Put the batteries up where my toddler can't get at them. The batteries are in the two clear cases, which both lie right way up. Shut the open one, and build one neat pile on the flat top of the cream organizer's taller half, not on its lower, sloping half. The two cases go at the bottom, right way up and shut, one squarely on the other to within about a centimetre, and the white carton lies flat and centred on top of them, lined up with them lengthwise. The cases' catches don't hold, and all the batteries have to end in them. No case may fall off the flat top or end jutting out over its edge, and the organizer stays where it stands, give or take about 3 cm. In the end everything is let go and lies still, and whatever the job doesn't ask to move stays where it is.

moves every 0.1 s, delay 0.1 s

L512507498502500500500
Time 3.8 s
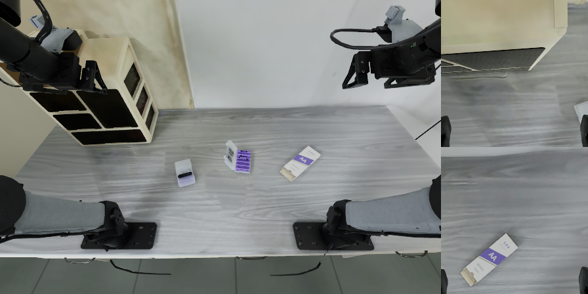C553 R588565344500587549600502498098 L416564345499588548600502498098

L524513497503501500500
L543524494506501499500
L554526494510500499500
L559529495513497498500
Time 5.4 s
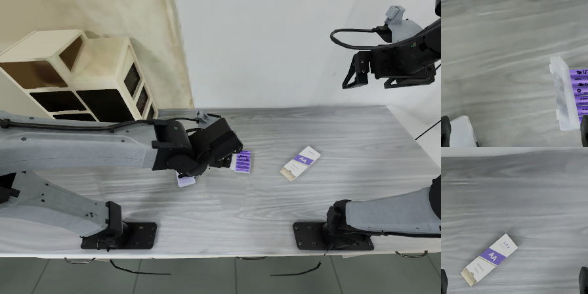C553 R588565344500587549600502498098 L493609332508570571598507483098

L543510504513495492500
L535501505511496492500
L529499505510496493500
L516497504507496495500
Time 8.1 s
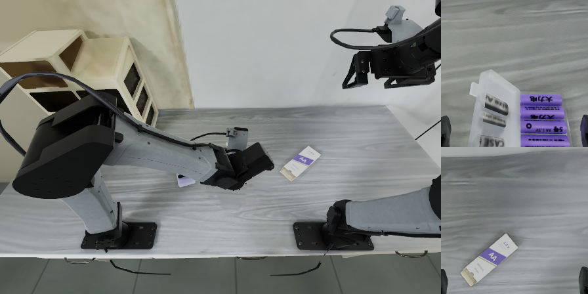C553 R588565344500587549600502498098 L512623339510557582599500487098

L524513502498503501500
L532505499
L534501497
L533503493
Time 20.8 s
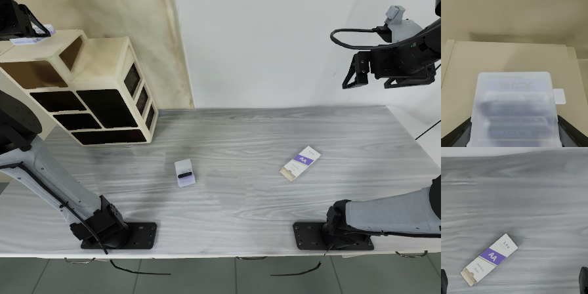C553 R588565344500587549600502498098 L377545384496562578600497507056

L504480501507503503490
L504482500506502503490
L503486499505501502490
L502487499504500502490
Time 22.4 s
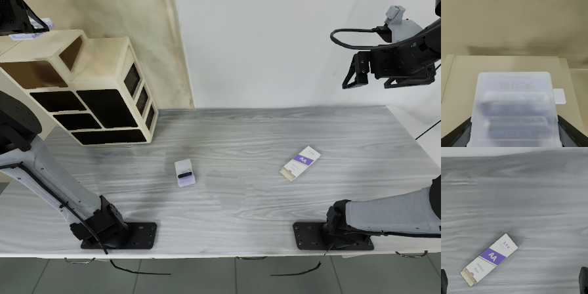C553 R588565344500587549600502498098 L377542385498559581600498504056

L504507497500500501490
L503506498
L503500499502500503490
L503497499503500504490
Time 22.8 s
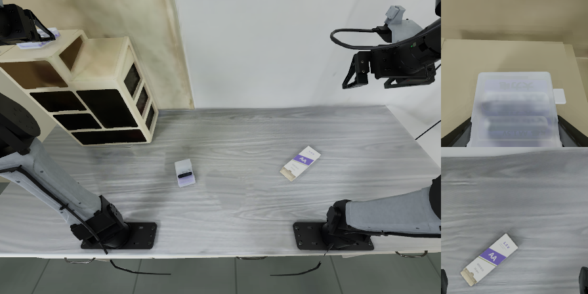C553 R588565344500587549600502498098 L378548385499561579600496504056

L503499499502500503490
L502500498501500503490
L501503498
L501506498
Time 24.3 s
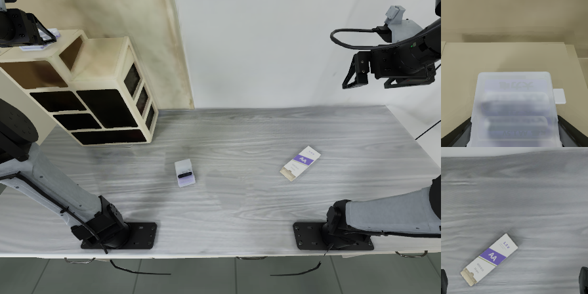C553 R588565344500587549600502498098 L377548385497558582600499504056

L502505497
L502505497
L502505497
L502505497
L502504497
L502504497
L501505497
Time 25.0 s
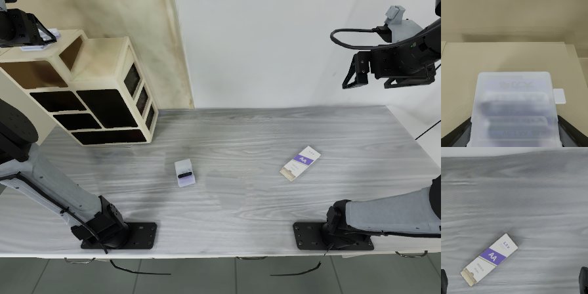C553 R588565344500587549600502498098 L377548385497558582600500504056

L501504497
L502504497
L501504497
L501504497
L501504497
L502504497
L501504497
L501504497
L502504497498499499540
L502504497498499499540
L501504497498499499526
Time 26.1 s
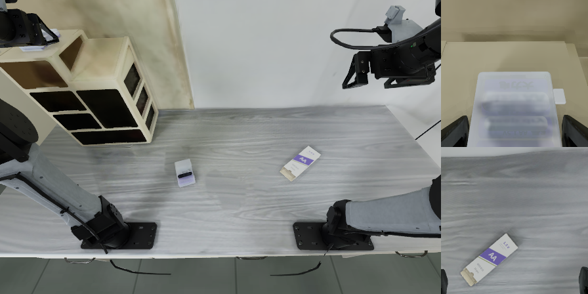C553 R588565344500587549600502498098 L378549385497558581600500504082

L501504499
L501504499
L501503499
L501503499
L502493497
L503483495
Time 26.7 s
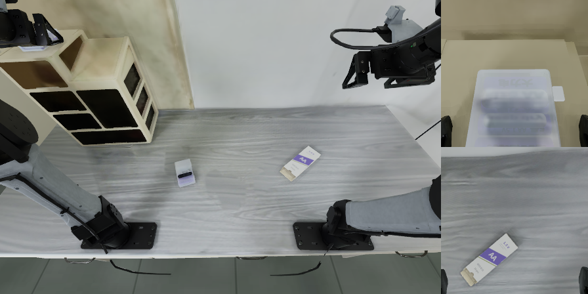C553 R588565344500587549600502498098 L378549384496558581600500505095

L504475484499498499500
L504477477498496498500
L505493462496492496500
L506497449496489496500
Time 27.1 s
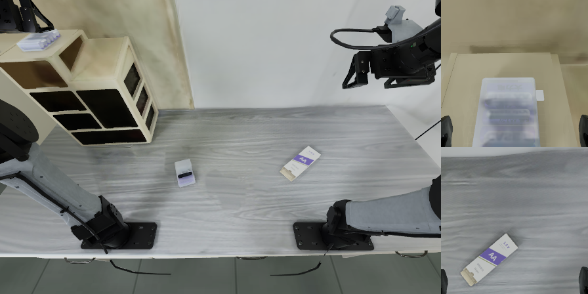C553 R588565344500587549600502498098 L380540380495557582600502505096

L514503440498487497500
L521506440500487499500
L532521452501490499500
L536531466503492500500
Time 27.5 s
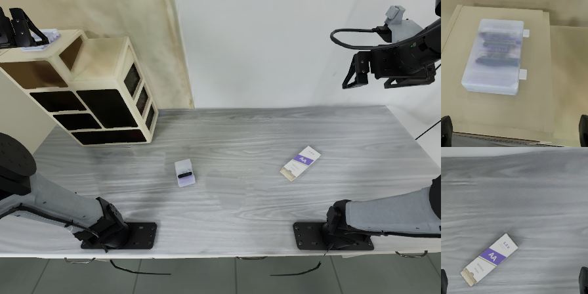C553 R588565344500587549600502498098 L387542360487561579599500515096

L539538476503493500500
L538538479504493500500
L536534479505491500500
L536533478506490500500
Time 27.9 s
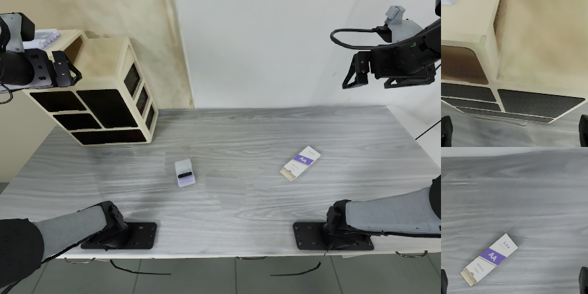C553 R588565344500587549600502498098 L405558347487562577599501516096

L536534479506489500500
L534536479505488500500
L531537480505485499500
L529539481505483499500
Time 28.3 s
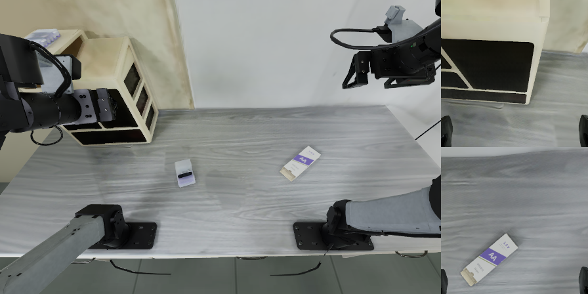C553 R588565344500587549600502498098 L424571337490559580599502511096

L528540480506481499500
L526541479506480499500
L524542480507479500500
L524544482507479500500
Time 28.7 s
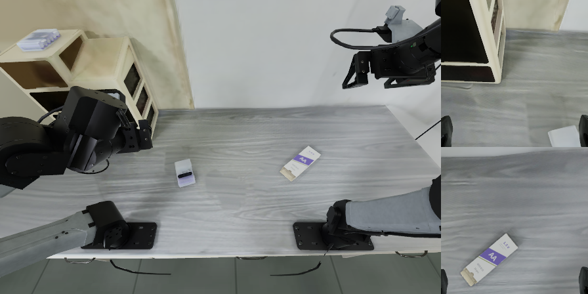C553 R588565344500587549600502498098 L442587329492560580600501509096

L526544484508480500500
L528543485510483498500
L529538488511486497500
L529536490510489496500
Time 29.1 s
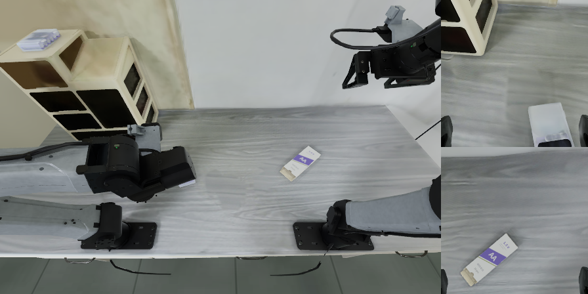C553 R588565344500587549600502498098 L456605323482559579598506518096

L526528493510491495500
L525524495509494495500
L520515497508495495500
L517509500507497496500
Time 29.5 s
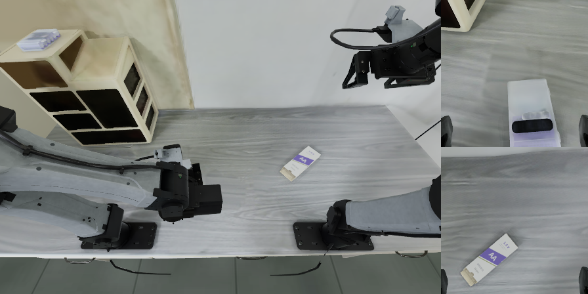C553 R588565344500587549600502498098 L465617319478556580597505524096

L510501502506497498500
L504497503505498500500
L500494503505499502500
L499494503505500503500
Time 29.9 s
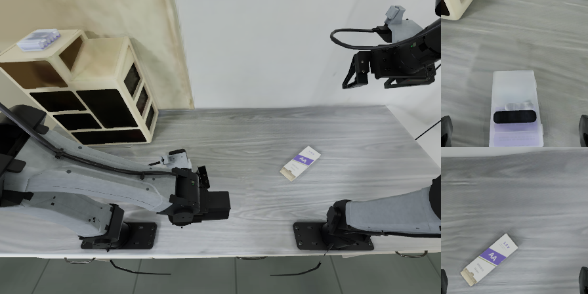C553 R588565344500587549600502498098 L469620318479556580596499526096

L498494503504500504500
L498494503504500504500
L497494503504500505500
L497494503504500505500
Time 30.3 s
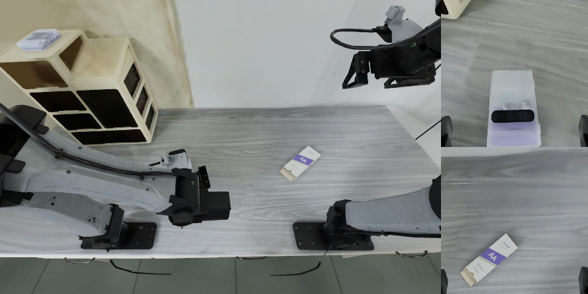C553 R588565344500587549600502498098 L469620318480556580596497526096

L497494503504500505500
L497494503504500505500
L497494503504500505500
L496495503503500505500
L496496502502500505500
L496497501501500503500
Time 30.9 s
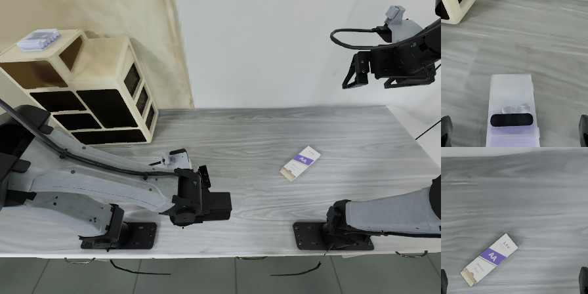C553 R588565344500587549600502498098 L469619319479553582596498526096

L497498501
L497499501
L497499500
L497499500
L497499500
L497499500
L497499500
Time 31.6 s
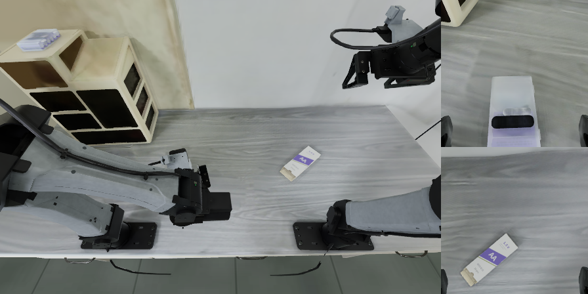C553 R588565344500587549600502498098 L469619319478553582596499526096

L498499500
hold
hold
hold
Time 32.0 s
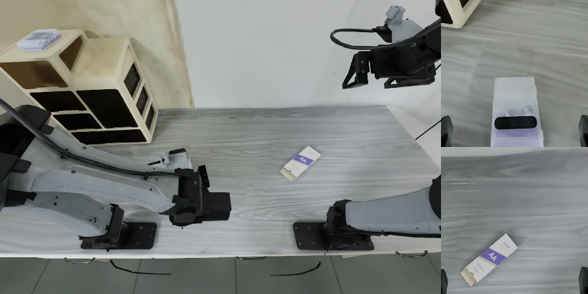C553 R588565344500587549600502498098 L468618319478552582596500526096

hold
L498506505
L496513510
L495520514500499500500
L494524516
L497525517
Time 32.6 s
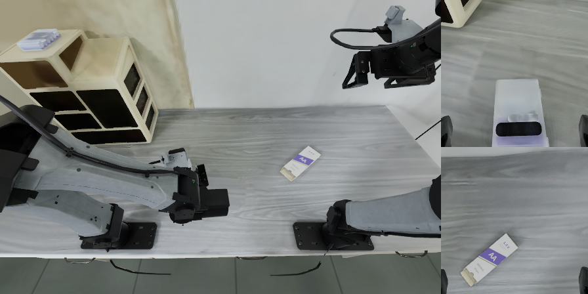C553 R588565344500587549600502498098 L467621321476552582596501528096

L498525517
L501518512
L503517510501501499500
L504516510
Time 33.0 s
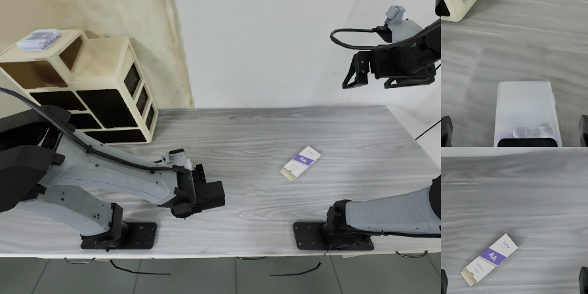C553 R588565344500587549600502498098 L465628325475552581596502529096

L500515509
L499514507
L501511506
L500512505
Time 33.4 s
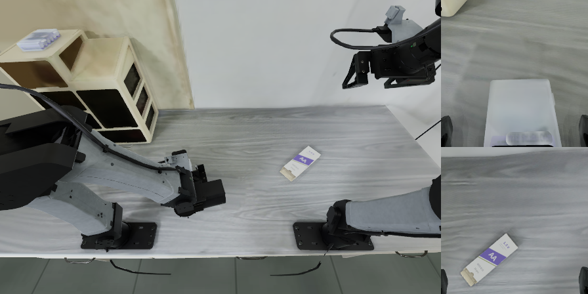C553 R588565344500587549600502498098 L465632327475552582596502528096

L499510504
L499510504
L499510504
L498511504
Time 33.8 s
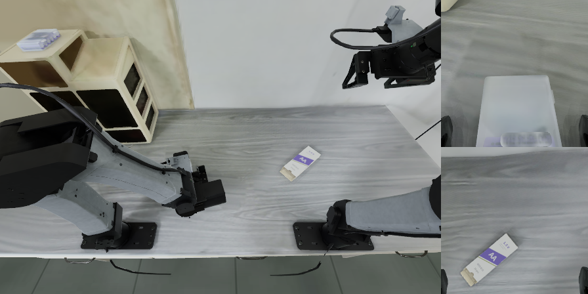C553 R588565344500587549600502498098 L465634328475552582596501528096

L497509503
L498506503
L498504502
L498503502
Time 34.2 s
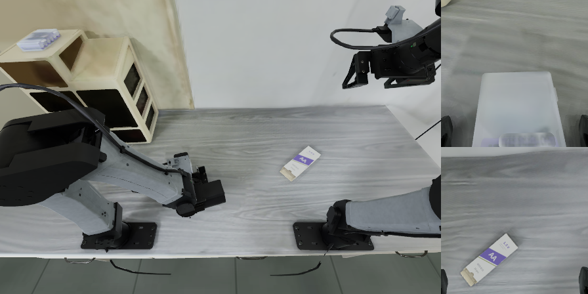C553 R588565344500587549600502498098 L465636328476552582596501528096

L497503502
L497503502
L497503501
L497503501
L497503501
L497503501
L497503501
L497503501
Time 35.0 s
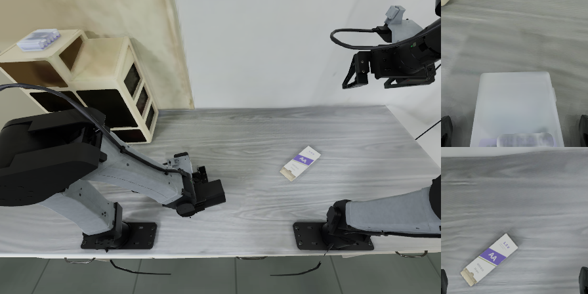C553 R588565344500587549600502498098 L465636328476552582596501528096

L498502501
hold
hold
hold
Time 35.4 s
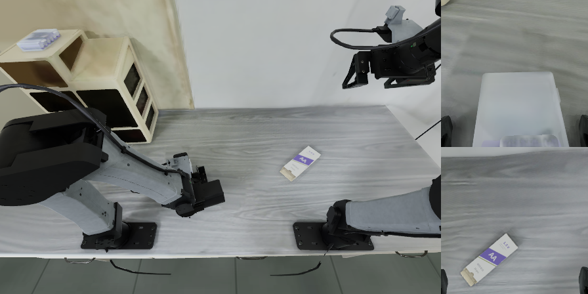C553 R588565344500587549600502498098 L465636328476552582596500528096

L500501501
L502501501
L502501500499500500460
L502501500499500500460
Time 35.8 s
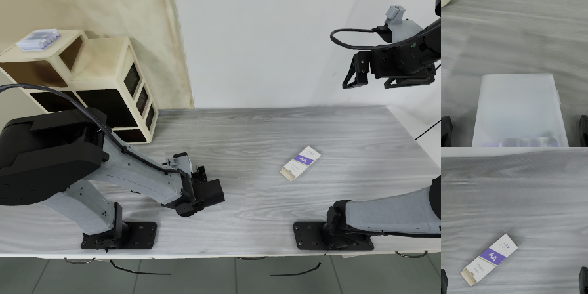C553 R588565344500587549600502498098 L465636329476551582596500528086

L502501499499500500470
L502501499499500499489
L502501499498500499490
L502501499498500499490
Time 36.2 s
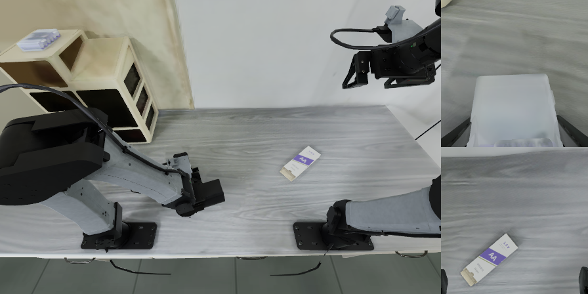C553 R588565344500587549600502498098 L465636329476551583596501528057

L502501499
L502501499
L502501499
L502488499
L502475499
L500456500
L497442502
L487435505
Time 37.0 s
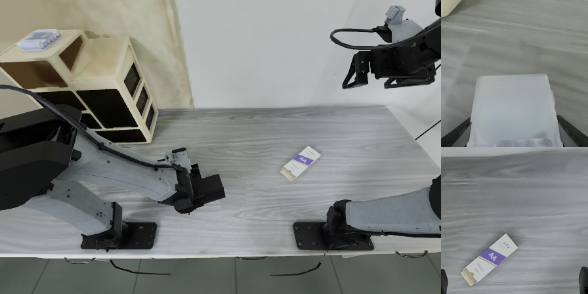C553 R588565344500587549600502498098 L466629329477553582596498528057

L477434506500501504490
L470434507499501506490
L469434507499502507490
L471433508499502507490
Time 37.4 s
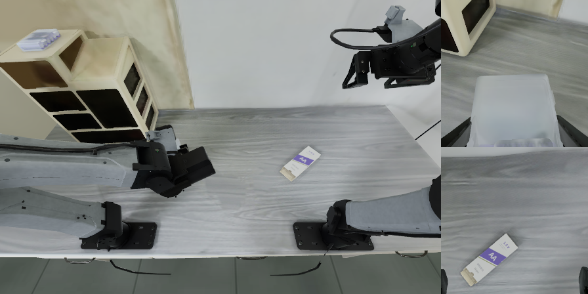C553 R588565344500587549600502498098 L460608332477552582595495530057

L472433508499503506490
L472433508498503506490
L472432508498504505490
L472433510499504504490
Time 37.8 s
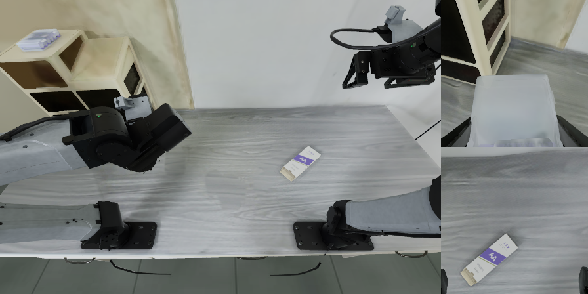C553 R588565344500587549600502498098 L450586336475551582595498531057

L473435511499505504490
L471438513499506503490
L471439516499508502490
L469442520500510502490
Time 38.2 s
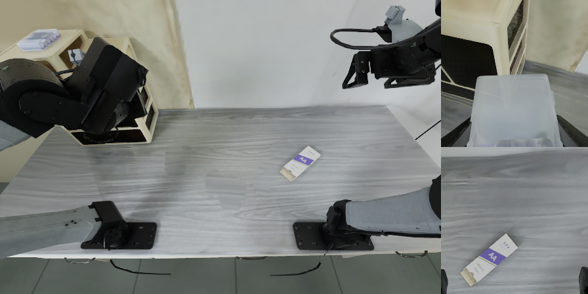C553 R588565344500587549600502498098 L438566340471552581594500533057

L470443524501512501490
L471447530503514500490
L473447536505517499490
L480455538506518499490
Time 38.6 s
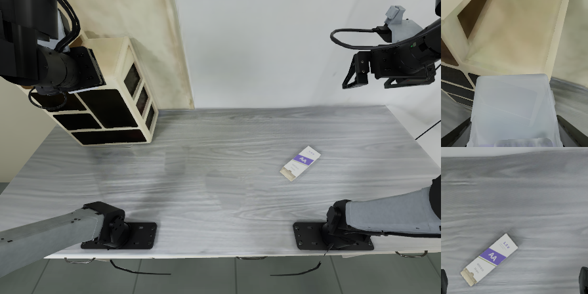C553 R588565344500587549600502498098 L420551345469555578593503535057

L487460538507519499490
L490462536509519499490
L498463527511517499490
L493462526512514499490
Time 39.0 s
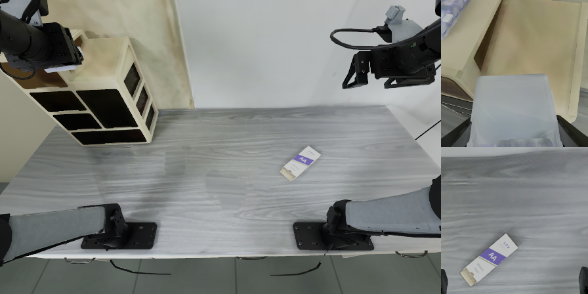C553 R588565344500587549600502498098 L409547355476560576596503528057

L490462528513513500490
L481462532512512500490
L487467526511511501490
L488468527511512501490
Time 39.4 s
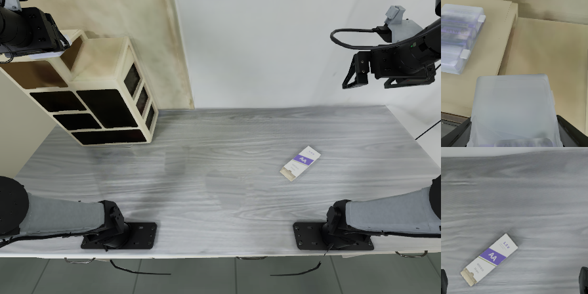C553 R588565344500587549600502498098 L401543362481559578597501523057

L487469528511512501490
L479467531512511501490
L485471526511509502490
L487475526510511502490
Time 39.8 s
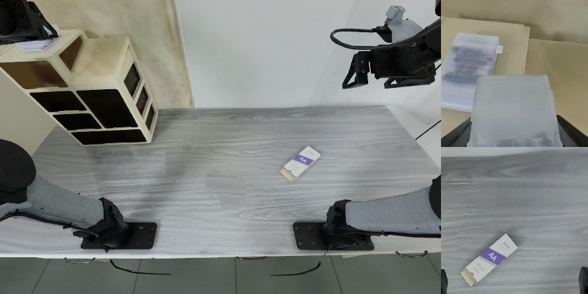C553 R588565344500587549600502498098 L392540369485558580598499519057

L487474526510511502490
L483471527511510502490
L489475521509508502490
L494479518508509502490
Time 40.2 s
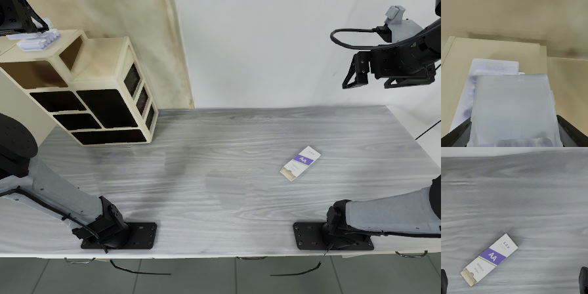C553 R588565344500587549600502498098 L384539376489557581599499514057

L497479515508509502490
L495478515509508502490
L496480514509507501490
L498481513508506501490
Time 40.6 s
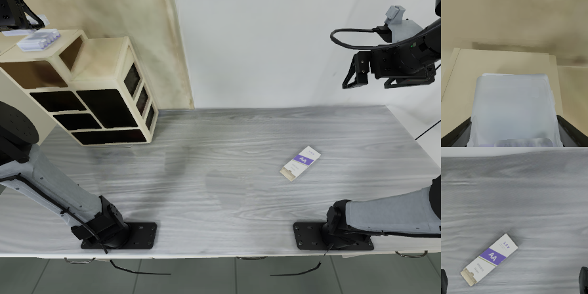C553 R588565344500587549600502498098 L380538380492557582599499510057

L502481511508506502490
L502479510508506502490
L501480510508505502490
L499480511509505502490
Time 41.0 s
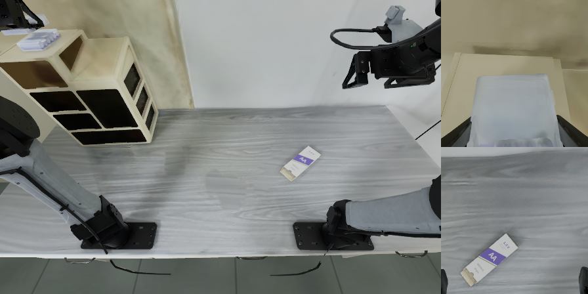C553 R588565344500587549600502498098 L379538382494557582600498508057

L498482511508505502490
L500483510508505502490
L502481509508505502490
L505482507508505501490
